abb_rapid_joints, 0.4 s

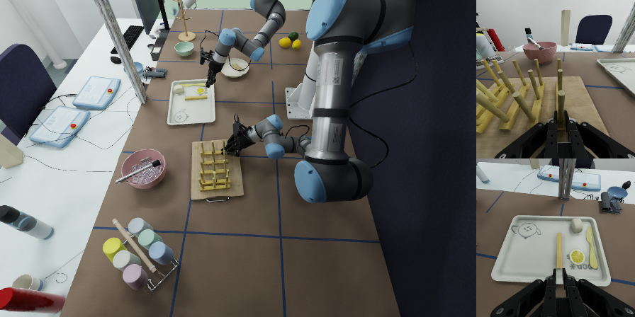R joints 33 -42 79 -74 90 59, 587 -32 106, 42 7 -91, 16 -99 0, 17. L joints -17 -92 -97 -131 -50 -83, 467 389 30, 79 9 -61, 11 -99 0, 18. Camera 357 1109 1015, 3 -57 -82, -100 -4 -1
T_ROB_R: MoveAbsJ [32.6,-41.7,78.9,-73.7,89.5,58.7], vmax, fine, tool0;
T_ROB_R: g_MoveTo 16.7;
T_ROB_L: MoveAbsJ [-17.5,-92.2,-97.1,-130.9,-49.5,-83.0], vmax, fine, tool0;
T_ROB_L: g_MoveTo 17.9;

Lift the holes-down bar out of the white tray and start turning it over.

T_ROB_R: MoveAbsJ [32.6,-41.7,79.0,-73.6,89.5,58.7], vmax, fine, tool0;
T_ROB_R: g_MoveTo 32.3;
T_ROB_L: MoveAbsJ [-17.4,-92.2,-97.0,-130.9,-49.3,-83.1], vmax, fine, tool0;
T_ROB_L: g_MoveTo 31.9;
